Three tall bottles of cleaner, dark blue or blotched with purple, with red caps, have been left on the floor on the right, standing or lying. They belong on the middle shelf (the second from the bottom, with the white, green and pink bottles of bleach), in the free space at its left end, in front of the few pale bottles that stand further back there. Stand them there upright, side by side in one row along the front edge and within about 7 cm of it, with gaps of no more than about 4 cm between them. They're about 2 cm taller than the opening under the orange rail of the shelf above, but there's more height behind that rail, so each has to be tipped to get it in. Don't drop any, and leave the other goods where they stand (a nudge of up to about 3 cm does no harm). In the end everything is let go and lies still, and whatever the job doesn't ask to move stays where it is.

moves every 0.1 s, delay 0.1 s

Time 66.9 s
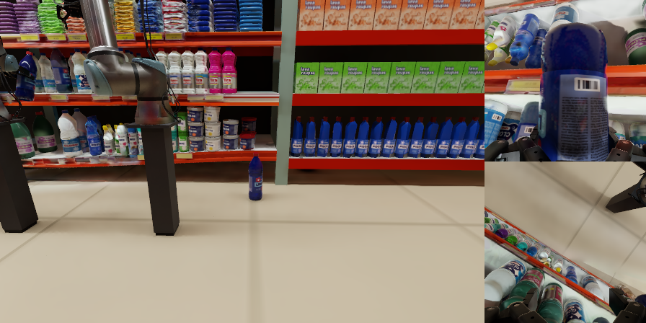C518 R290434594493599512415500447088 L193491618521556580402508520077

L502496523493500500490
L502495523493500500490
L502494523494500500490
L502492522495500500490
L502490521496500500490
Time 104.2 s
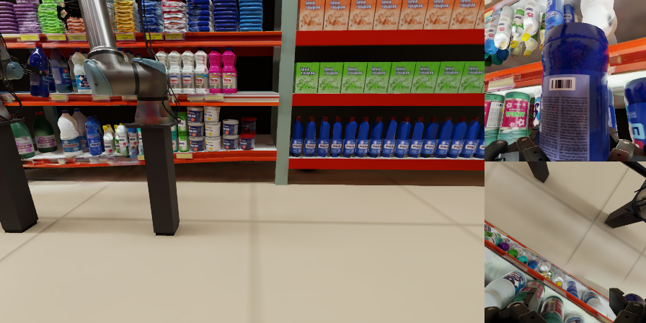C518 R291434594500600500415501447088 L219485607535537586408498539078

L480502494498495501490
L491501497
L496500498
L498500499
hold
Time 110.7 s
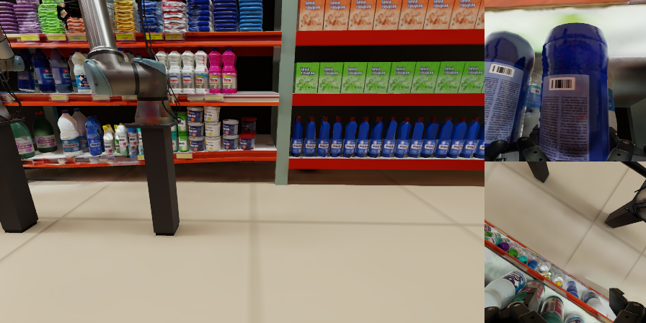C518 R291434594500600500415501447088 L167477650509541591400501509078

L500500505508500499490
L500501504508500499490
L500501504508500499490
L500501503508500500490
L499501503507500500490
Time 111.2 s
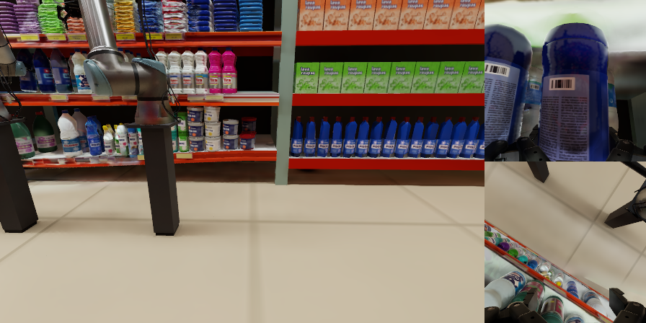C518 R291434594500600500415501447088 L167478651509533594400501510078

L499501502507500500490
L499502501506499500490
L499502500506499500490
L499503499506499500490
L499503499506500500490
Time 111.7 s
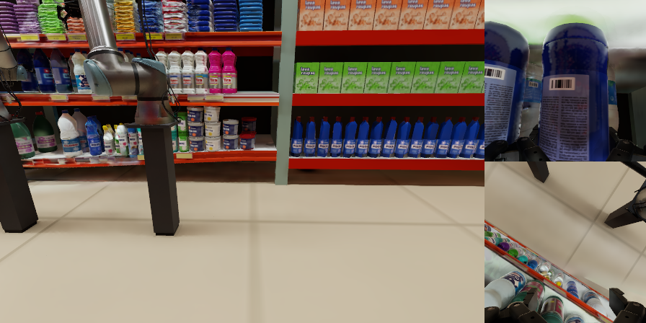C518 R291434594500600500415501447088 L167478652509527596400500509078

L499504499506500500490
L499503499506500499490
L499503499506500499490
L499502499504500499490
hold
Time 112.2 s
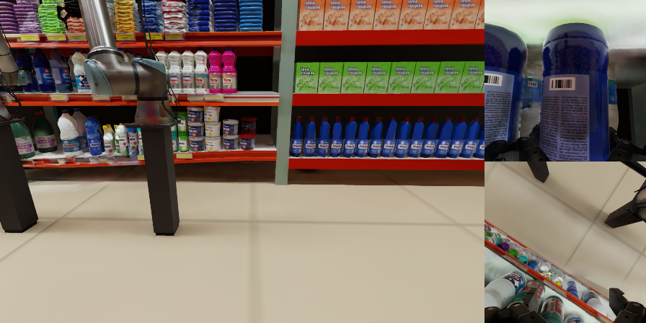C518 R291434594500600500415501447088 L167479652509521597400500510078

hold
hold
hold
hold
hold
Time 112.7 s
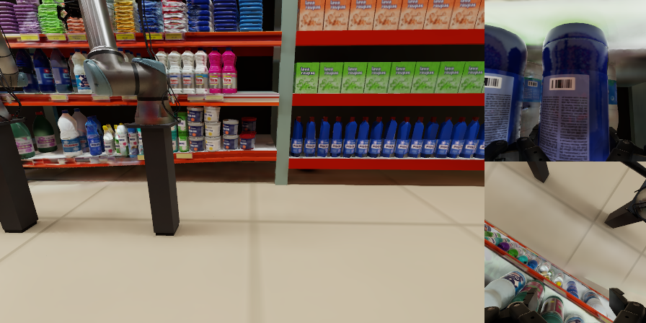C518 R291434594500600500415501447088 L167480652510519598400500510078

hold
L500499500500500500514
L500500499500500501510
L500500499500500501510
L500500499500500501510
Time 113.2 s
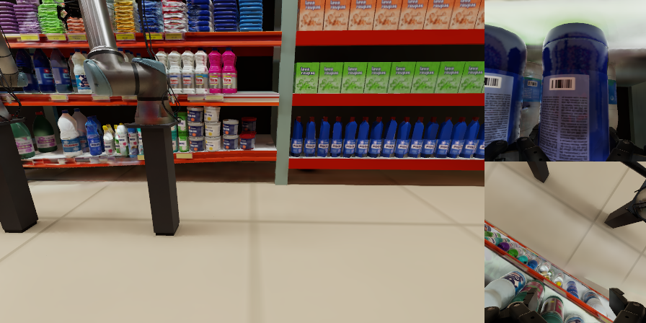C518 R291434594500600500415501447088 L167480652510519598400500510078

L500500499500500500510
hold
L500502494
L499502489
L499501485
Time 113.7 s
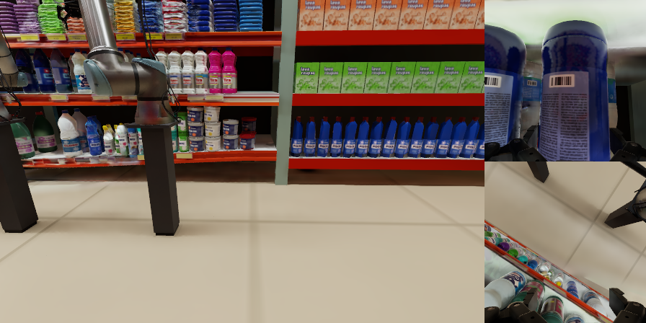C518 R291434594500600500415501447088 L166479651509519598400500510088

L499500482
L498500480
L498500479
L498500479
L498500478
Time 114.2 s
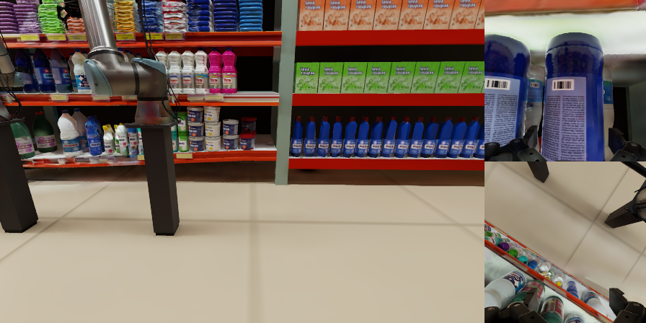C518 R291434594500600500415501447088 L166480646509519598400500509088

L498500478
L498500478
L498500478
L498500478
L498498479
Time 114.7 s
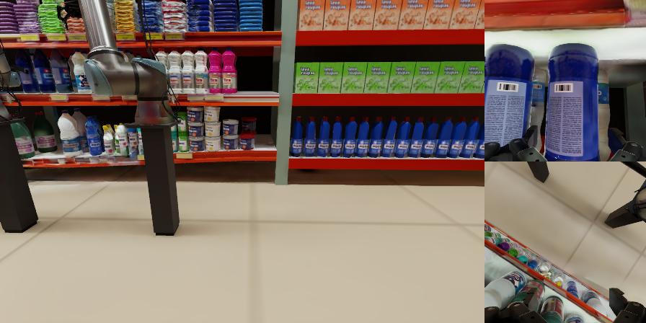C518 R291434594500600500415501447088 L165480639509519598400500509088

L498497480
L499497485
L499494486
L499492486
L499489485
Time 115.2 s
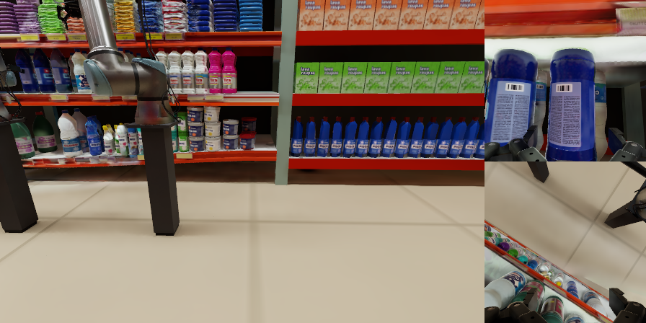C518 R291434594500600500415501447088 L165479634509519598400500509088

L499488484
L499487484
L499487484
L498486484
L498486483
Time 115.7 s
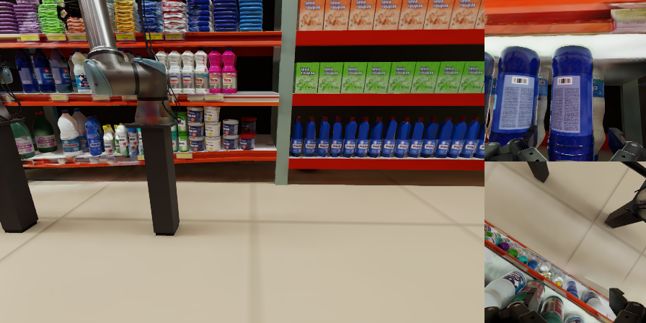C518 R291434594500600500415501447088 L164475629509519598400500509088

L499490487
L499493491
L500496495
L500499498
hold
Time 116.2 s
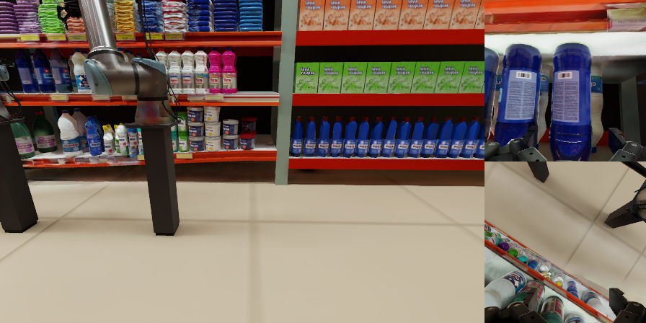C518 R291434594500600500415501447088 L164472625509519598400500509088

hold
hold
hold
hold
hold
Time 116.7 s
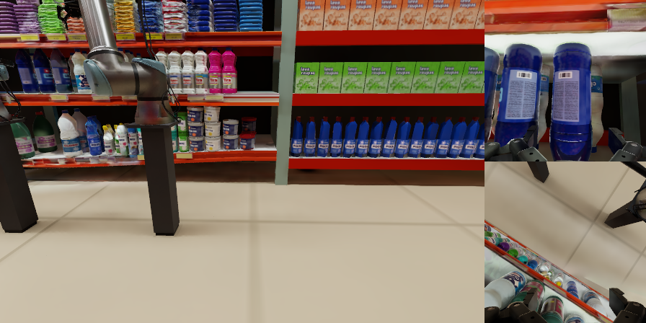C518 R291434594500600500415501447088 L164472625509519598400500510088

hold
hold
hold
hold
hold
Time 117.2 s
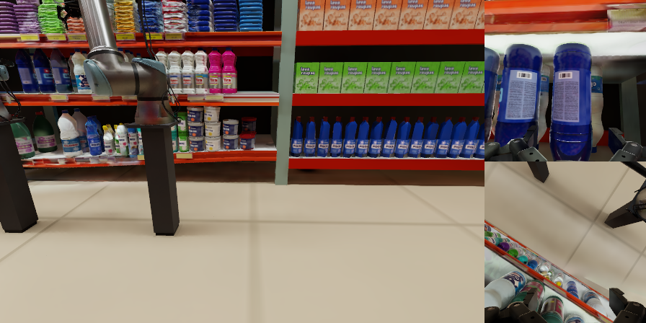C518 R291434594500600500415501447088 L164472625510519598400500510088

hold
hold
hold
hold
hold
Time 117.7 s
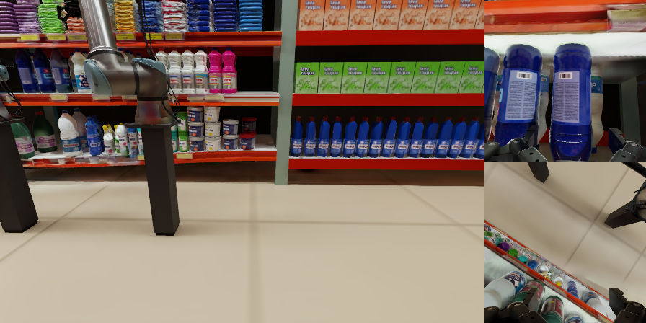C518 R291434594500600500415501447088 L164472625510519598400500510088

done
